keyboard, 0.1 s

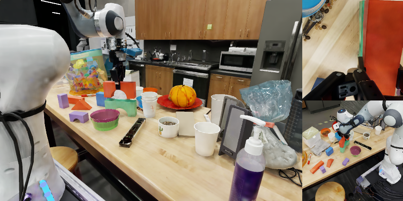R -151 199 795, 1 100 0, -18 0 -98, 35. Camera 345, 0 32 95, 100 1 0

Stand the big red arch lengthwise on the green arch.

> x35
